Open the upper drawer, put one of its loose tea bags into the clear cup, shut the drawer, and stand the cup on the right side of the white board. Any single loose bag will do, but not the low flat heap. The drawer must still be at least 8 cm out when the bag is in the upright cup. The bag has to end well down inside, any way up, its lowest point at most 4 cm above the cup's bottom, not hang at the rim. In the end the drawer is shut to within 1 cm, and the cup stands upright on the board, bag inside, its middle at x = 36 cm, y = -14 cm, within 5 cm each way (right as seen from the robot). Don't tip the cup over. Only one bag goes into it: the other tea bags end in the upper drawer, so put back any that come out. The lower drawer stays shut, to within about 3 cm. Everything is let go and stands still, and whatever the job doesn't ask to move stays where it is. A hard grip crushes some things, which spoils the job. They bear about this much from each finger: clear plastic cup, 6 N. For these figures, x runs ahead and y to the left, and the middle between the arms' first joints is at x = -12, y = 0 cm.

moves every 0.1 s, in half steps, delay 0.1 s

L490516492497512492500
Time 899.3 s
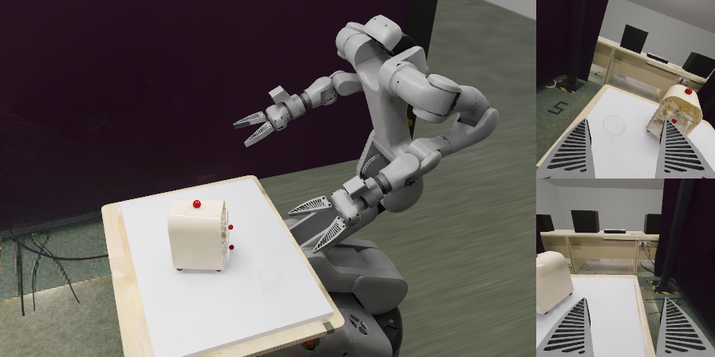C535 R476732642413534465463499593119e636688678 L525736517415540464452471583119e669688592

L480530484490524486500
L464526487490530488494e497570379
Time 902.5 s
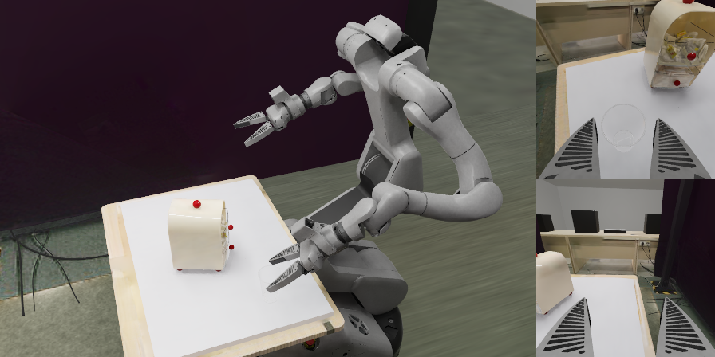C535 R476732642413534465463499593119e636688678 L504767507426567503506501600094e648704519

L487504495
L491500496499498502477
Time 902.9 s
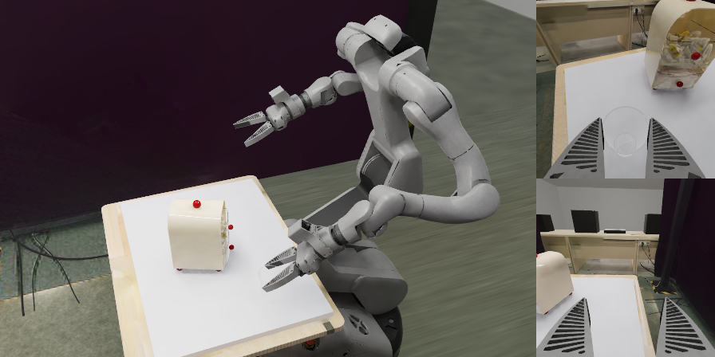C535 R476732642413534465463499593119e636688678 L502768506426567503506502600072e646704519

hold
hold
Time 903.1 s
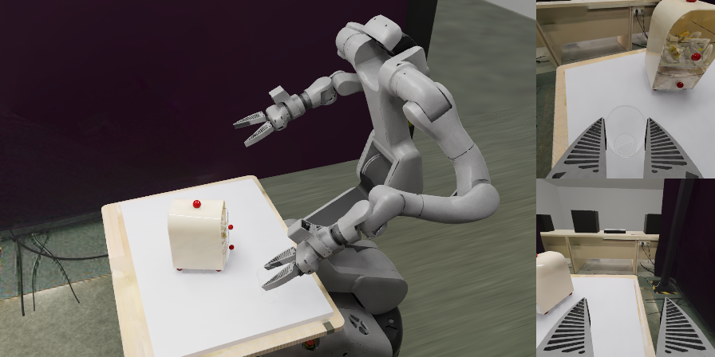C535 R476732642413534465463499593119e636688678 L502768506425567503506502600068e646704519

hold
hold
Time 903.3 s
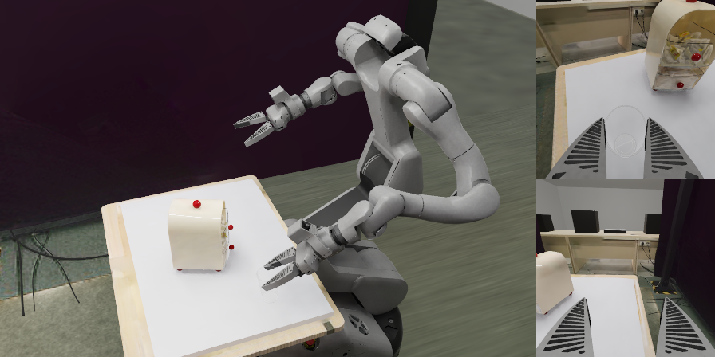C535 R476732642413534465463499593119e636688678 L502768506425566503506502600068e646704519

L501498498
L500496500
L499488502
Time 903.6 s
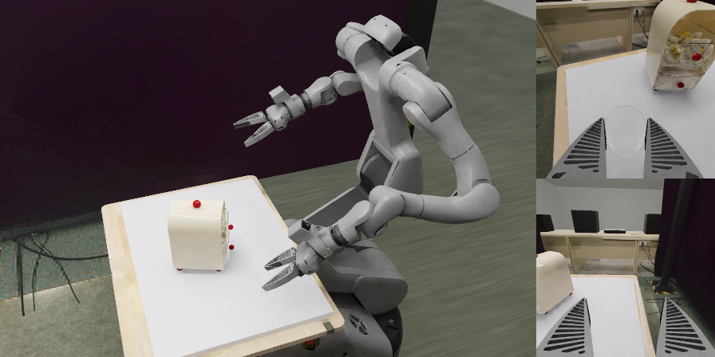C535 R476732642413534465463499593119e636688678 L502767506425566503506502600068e646704519

L501480503
L499486504
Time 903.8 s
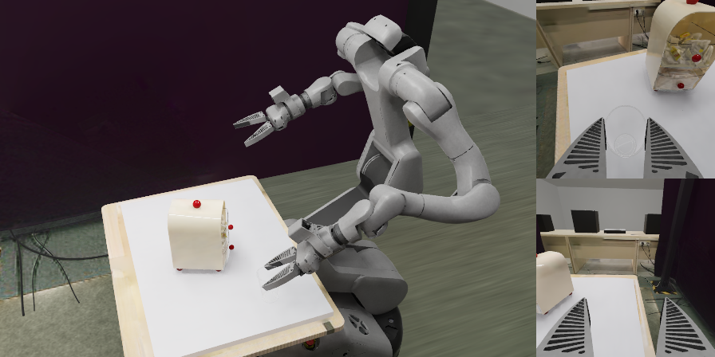C535 R476732642413534465463499593119e636688678 L502766505425566503506502600068e646704519

L497494503
L499496504
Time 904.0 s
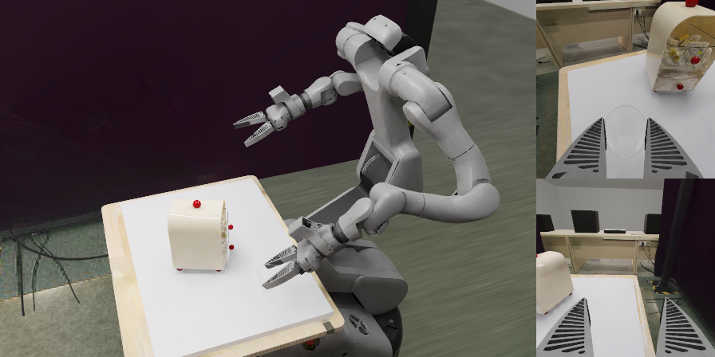C535 R476732642413534465463499593119e636688678 L502765505425566503506503600068e646704518

L499498504
L499498504
L499498504
hold
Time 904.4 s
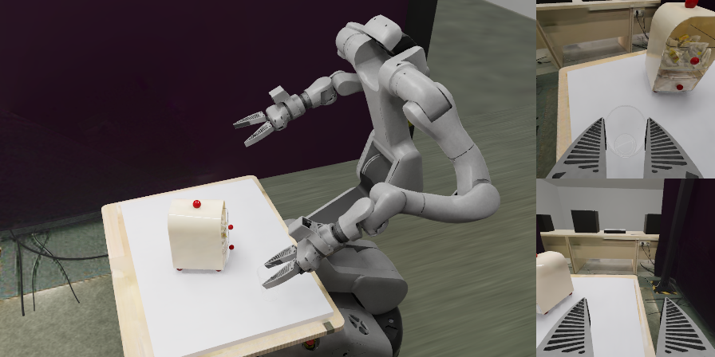C535 R476732642413534465463499593119e636688678 L502765506425566503506502600068e646704518

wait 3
L491500531500504500500
L484500560500510500500
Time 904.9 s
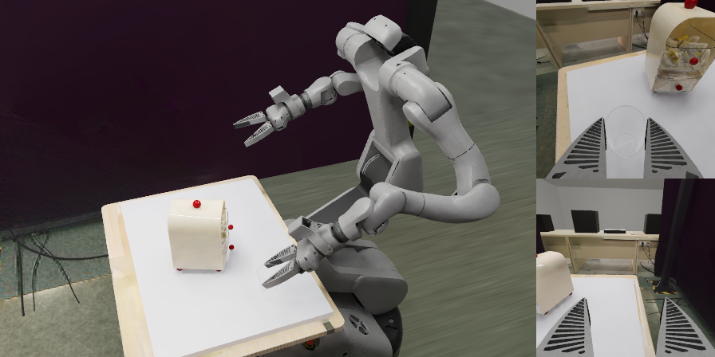C535 R476732642413534465463499593119e636688678 L502765507425566504507502600068e646704518

L487498546498508499500
L486498542498506499500
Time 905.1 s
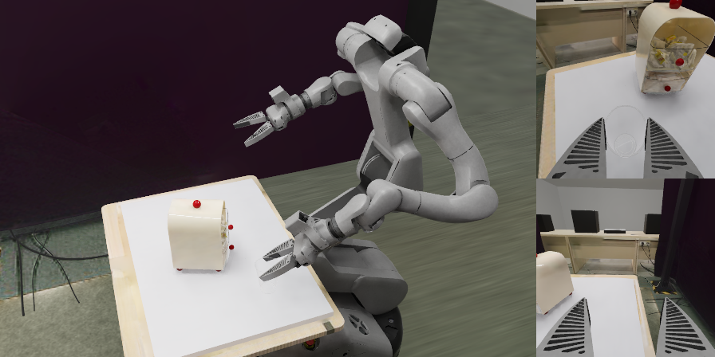C535 R476732642413534465463499593119e636688678 L500765514426567507510501599068e644705518

L482498558498510499500
L486496544497508501500
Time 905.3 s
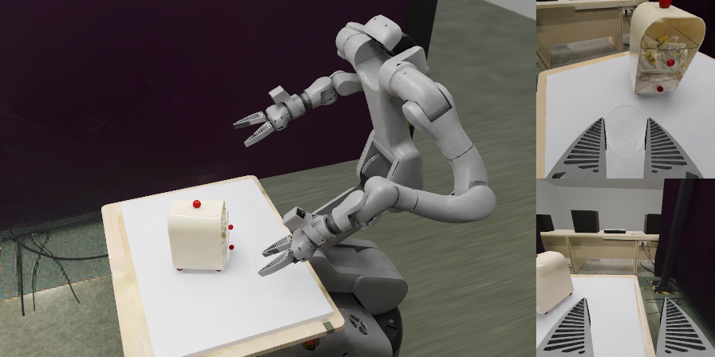C535 R476732642413534465463499593119e636688678 L499765519426567509514501599068e643706518

L484498541497506501500
L482500558500508500500
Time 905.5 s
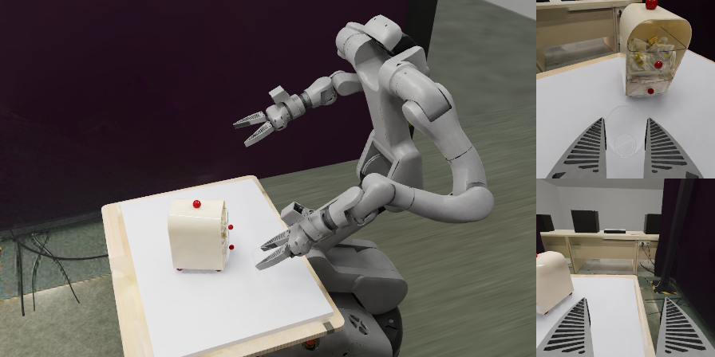C535 R476732642413534465463499593119e636688678 L498765525426567511517502599068e641706517

L484496541499508502500e483500487
L483496540497508501500e482498485
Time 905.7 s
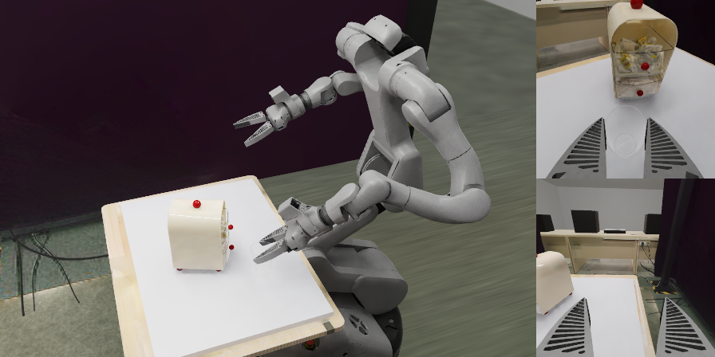C535 R476732642413534465463499593119e636688678 L496765531427567514520501598068e639707517

L482500558498510499500
L485496546499508502500
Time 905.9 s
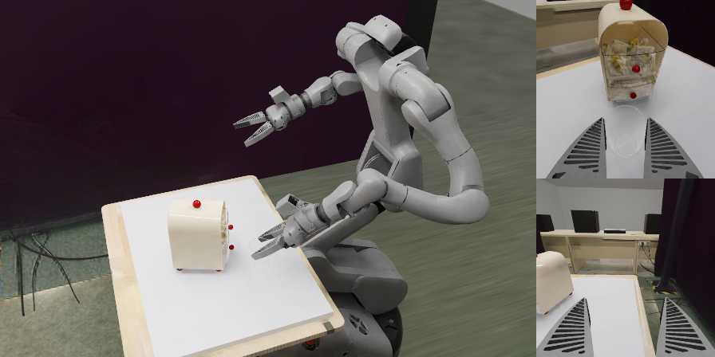C535 R476732642413534465463499593119e636688678 L495765536428567516523501597068e637707515

L484496543499508502500
L481498557497510501500
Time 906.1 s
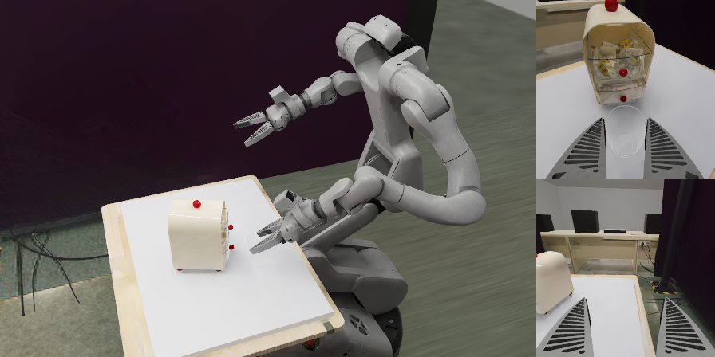C535 R476732642413534465463499593119e636688678 L494765542428567519526501596068e635708515

L482496542497506501500
L481494540497506501500
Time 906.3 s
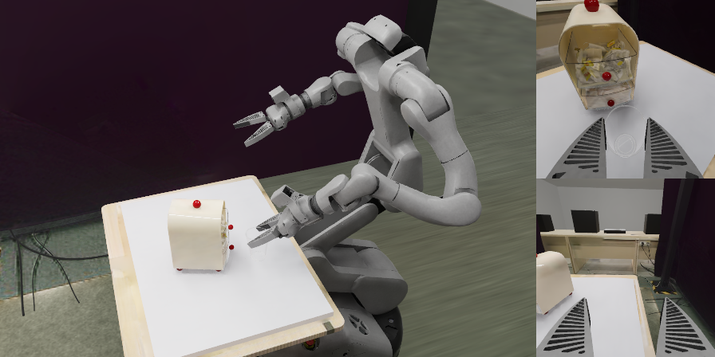C535 R476732642413534465463499593119e636688678 L492765548429567521530501595068e632709514

L479498556499510502500e462506488
L480494542499506502500e469500486
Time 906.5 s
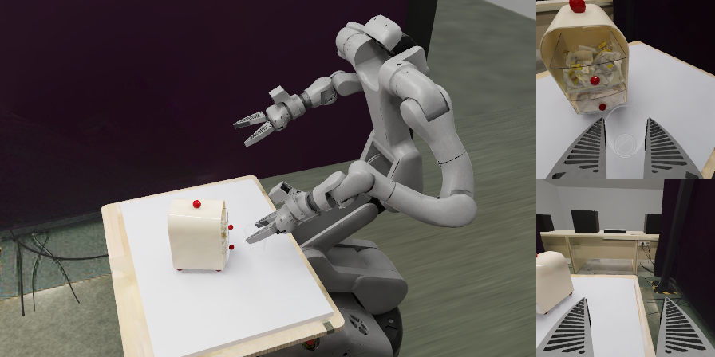C535 R476732642413534465463499593119e636688678 L491765554430567524533501594068e629710514

L479496537497506501500
L478500554497510501500
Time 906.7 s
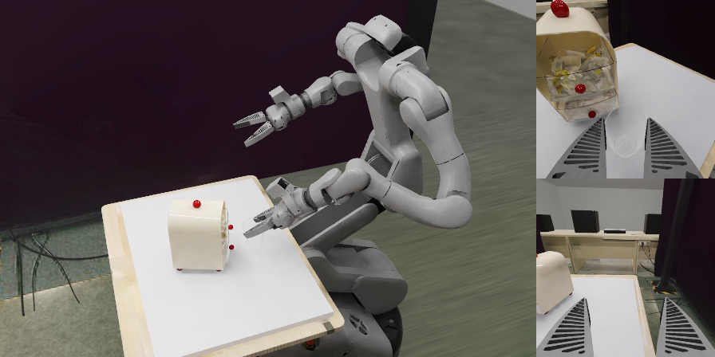C535 R476732642413534465463499593119e636688678 L489765559430567526536501593068e625710512

L479496539499508502500
L472496534499506502500
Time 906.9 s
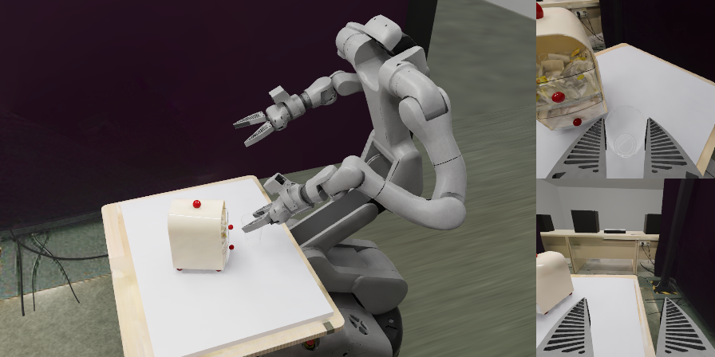C535 R476732642413534465463499593119e636688678 L487765565431567529539502592068e621712512

L467500552498510499500
L469496535497506501500
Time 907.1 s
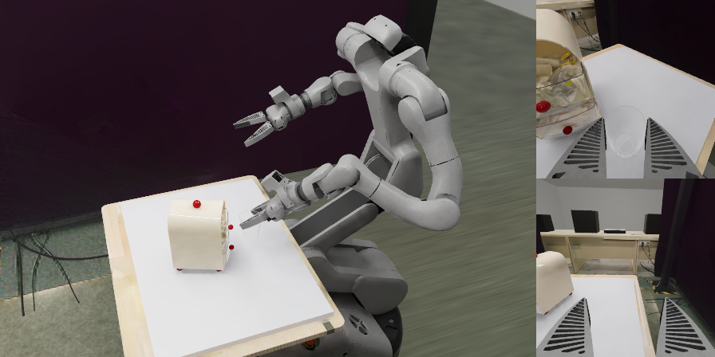C535 R476732642413534465463499593119e636688678 L486766570433567531543501590068e617713512

L460492527499506504500
L455498545499510502500e433498490
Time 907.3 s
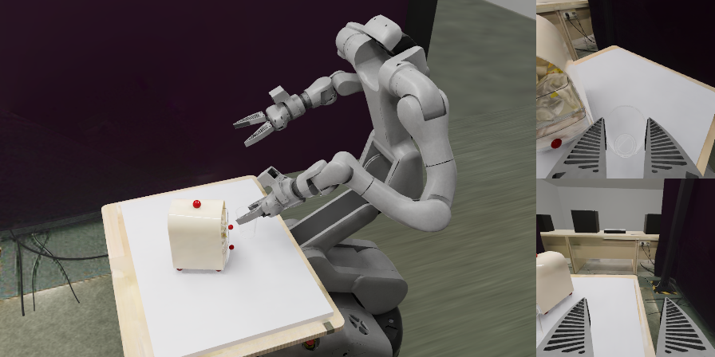C535 R476732642413534465463499593119e636688678 L483765574433567533545502589068e611714512

L459492534499508502500e440494488
L455488528499506504500
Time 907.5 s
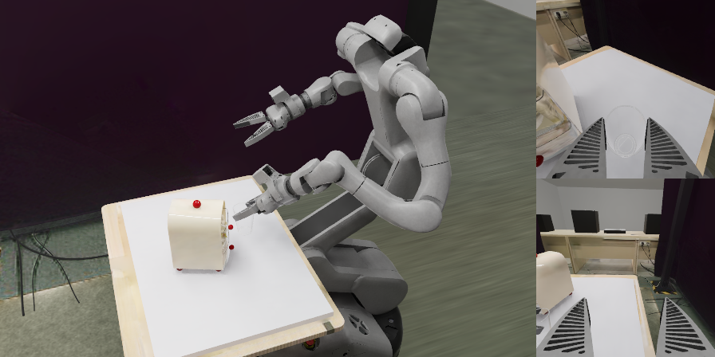C535 R476732642413534465463499593119e636688678 L480766580435567536549501587068e605714511

L453496544499510502500
L458494533499506502500
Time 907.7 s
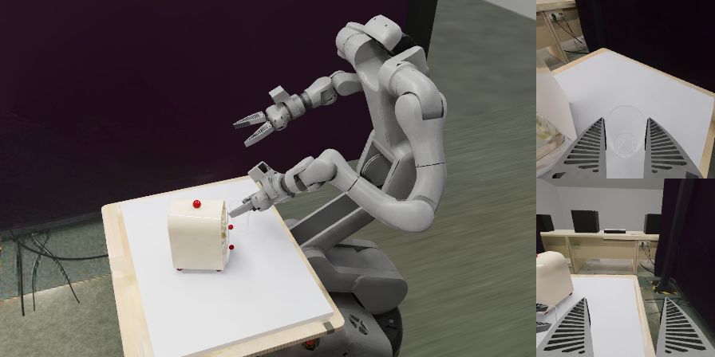C535 R476732642413534465463499593119e636688678 L476766584436567538552501585068e600713511

L453490534499506502500
L454496549499510502500e427486500
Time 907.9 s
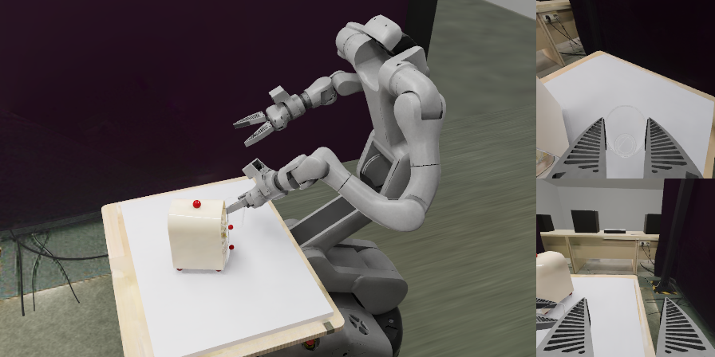C535 R476732642413534465463499593119e636688678 L472766588437567539554502584068e593713512

L459492536499508502500e443482493
L457488524499506504500
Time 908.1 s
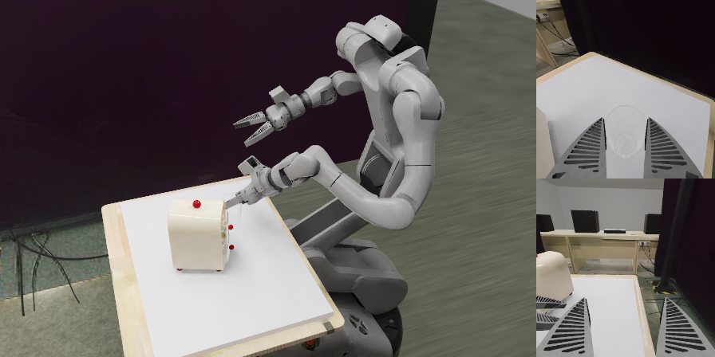C535 R476732642413534465463499593119e636688678 L469766593439567542558501582068e587712512

L462494533499508502500
L465492531501506503500
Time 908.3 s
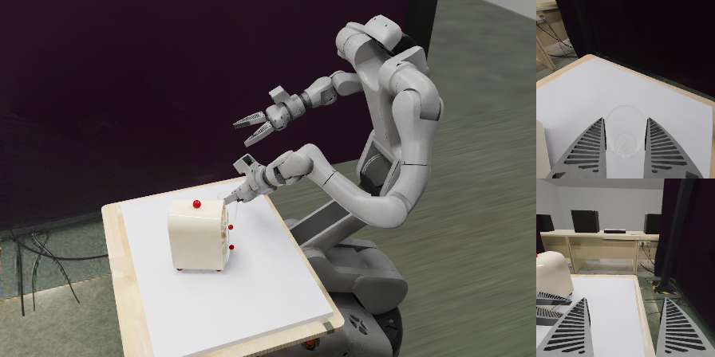C535 R476732642413534465463499593119e636688678 L466766596440568543560502580068e582711512

L467492524501504503500
L481496516
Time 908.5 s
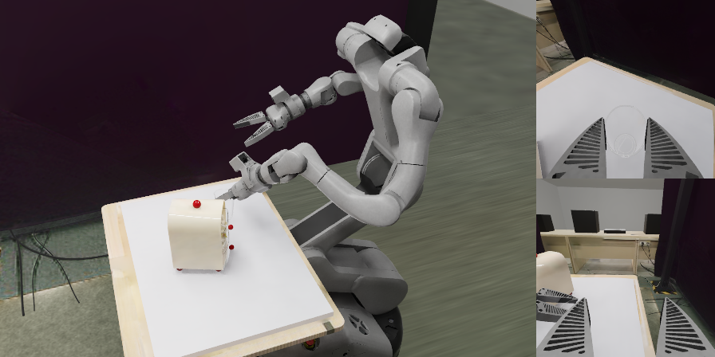C535 R476732642413534465463499593119e636688678 L463765599441567545561502579068e578710513

L484498513
L486504514499502502500e480488497
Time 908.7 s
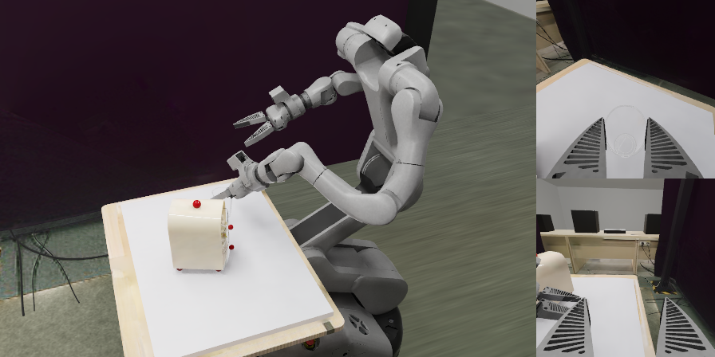C535 R476732642413534465463499593119e636688678 L461765600441567545562502578068e576709514

L486504514e481486495
L482502502
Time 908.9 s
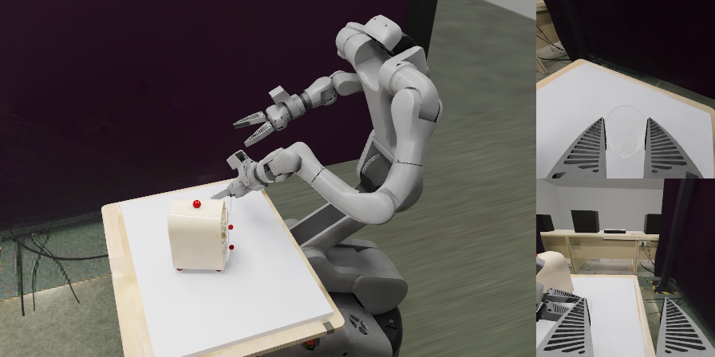C535 R476732642413534465463499593119e636688678 L461766602442567546563502578068e575709514

L487504506
L488502508
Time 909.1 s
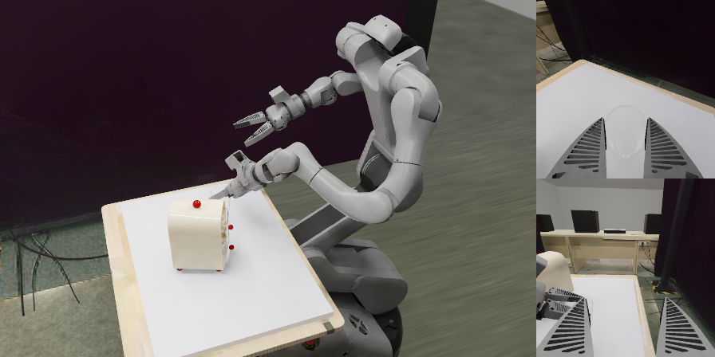C535 R476732642413534465463499593119e636688678 L460766603441567546563502578068e573708513

L488502508
L488502508499502502500
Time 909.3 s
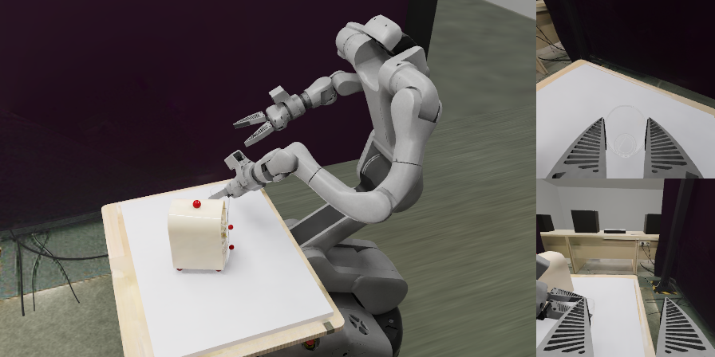C535 R476732642413534465463499593119e636688678 L459767604441567546563502578068e572708514

L490502505e489490496
L491498501
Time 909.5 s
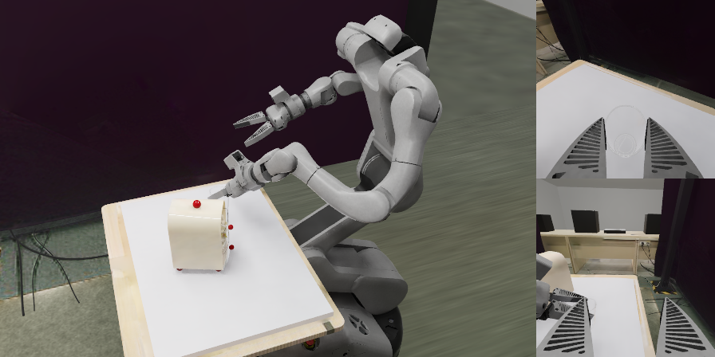C535 R476732642413534465463499593119e636688678 L459767605442567546564502577068e572708514

L493498495
hold
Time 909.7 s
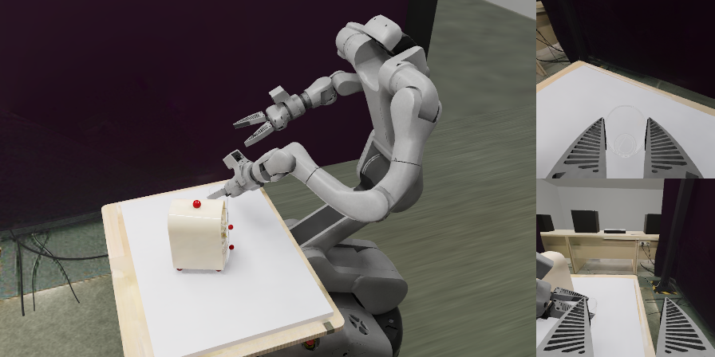C535 R476732642413534465463499593119e636688678 L458767605442567546564502577068e571707514

hold
hold
hold
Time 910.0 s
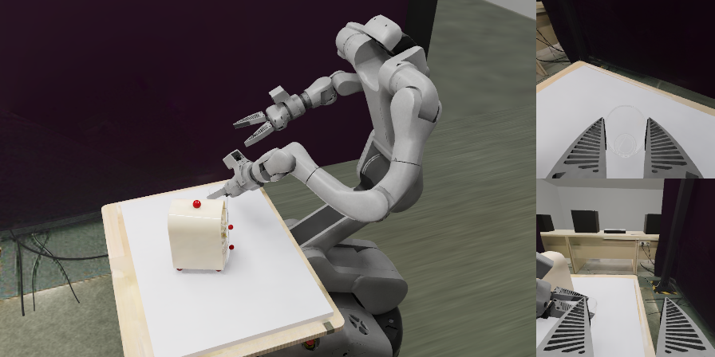C535 R476732642413534465463499593119e636688678 L458767604442567546564502577068e571707514

hold
hold
R494504483508488495495 L500502500500498500532
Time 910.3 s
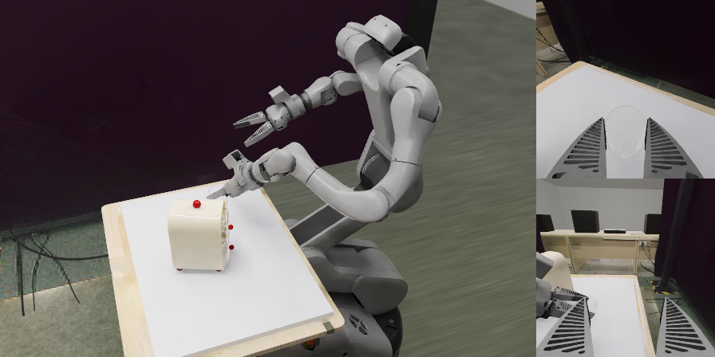C535 R476732642413534465463499593119e635688678 L458767604441567546564503577068e571707514

R488506463514474490495 L500502500500500500532
R484500458514472492492 L515474495501500498516
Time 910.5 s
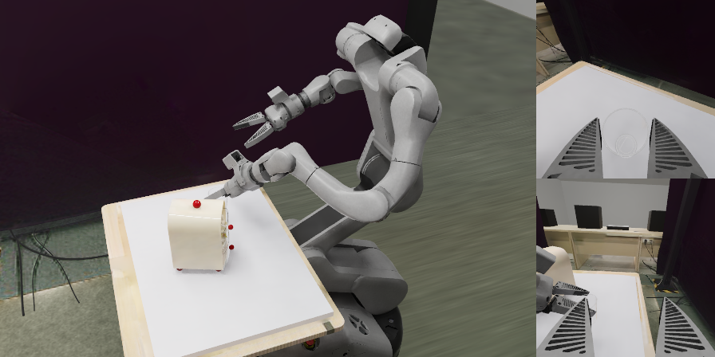C535 R475733639418540460455496589114e630695682 L457767604441567546563503577098e571707514

R483496461511476493495 L523446485
R485496466511480493500 L525442479
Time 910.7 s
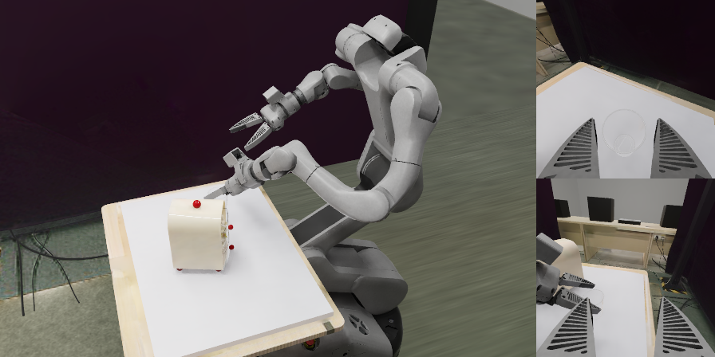C535 R474734637421543456449494586109e624701685 L459763603441567546563502577099e572707513

R482496463513476494494 L534460466506492500492e542498473
R481498459515472493494 L541472454513484501492e575508471
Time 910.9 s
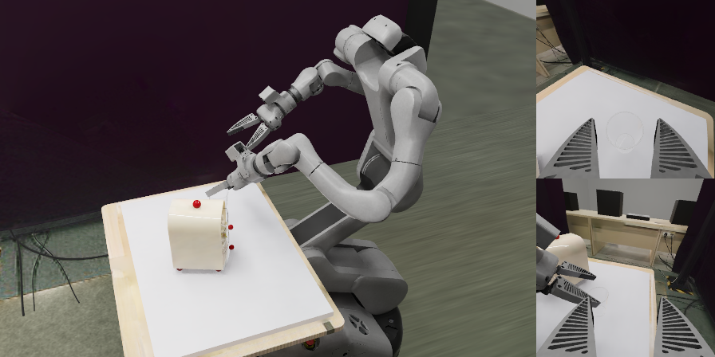C535 R473734633426548452442493581106e614710689 L461756601441566546562501578097e574706511

R483494470510482495500 L532492461508488501500
R482494474510482495495 L539504466511486500490
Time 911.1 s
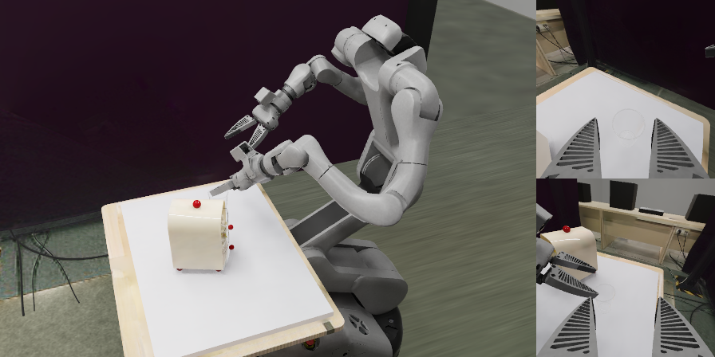C535 R472735630432552448435491575102e600717693 L464753596438563546558498581091e581707508

R485500466514476492494e355524550 L544498452517478500490
R481496476512482496500e379500559 L543510465514484497500
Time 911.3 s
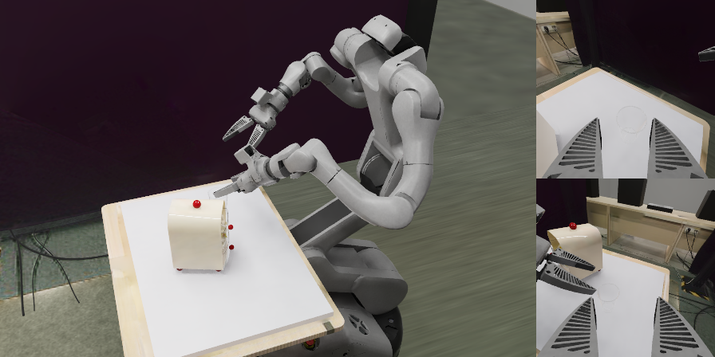C535 R472736626438556445429491570098e589720696 L467752592434560545553495585082e588708508

R477496481514482497494 L545512466514484497490e582494486
R480504473517478494494e343438592 L544502451517478500490e601490487
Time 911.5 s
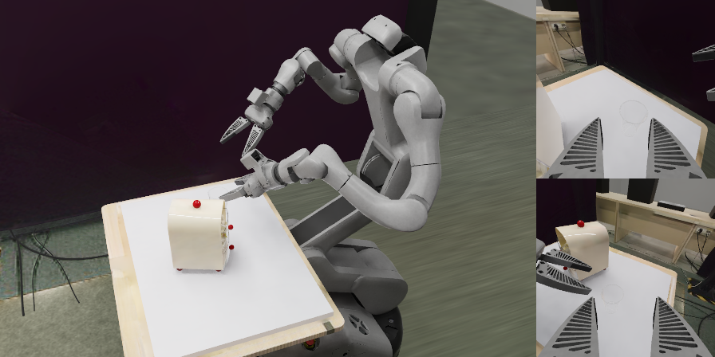C535 R471735623443559442424490565094e575719703 L471752588432558544548490587077e598709507

R477502483517482496500e367436576 L540508457511482498500
R472498483517478496495e365430556 L548512465514484497490
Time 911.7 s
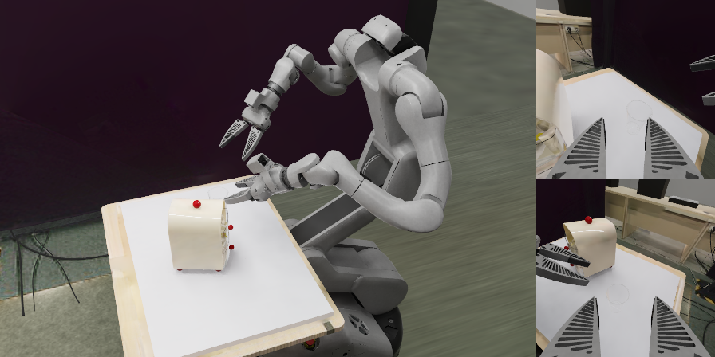C535 R471737620449563441420490559090e563715711 L474751583428556542541485590069e607708506

R471496474517476496495 L546502451517478500490
R481496476512482496500 L544510470514484497500
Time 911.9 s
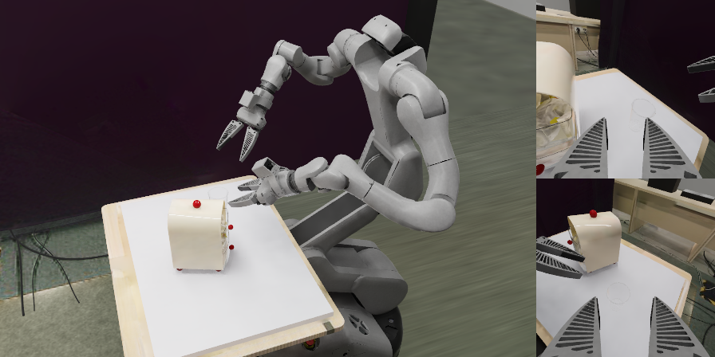C535 R469738618456568441415490551086e551708715 L477750577425553539535481592060e615708506

R475492482514482497494e410416528 L542512469516484497491
R483500470515476493494e401384535 L536500445519478501490
